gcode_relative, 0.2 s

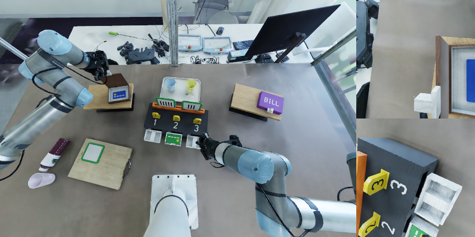R 287 -134 202, 36 35 -87, -90 -14 -42, 0. L 700 410 238, 39 7 -92, -91 -16 -39, 0. Camera 192 -36 802, 35 0 -94, -1 -100 -1

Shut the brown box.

T1 G91 G1 X0.0 Y0.0 Z0.0 A0.0 B0.0 C0.0 S0.0
T2 G91 G1 X-31.7 Y-5.5 Z-11.9 A0.0 B0.0 C0.0 S0.3
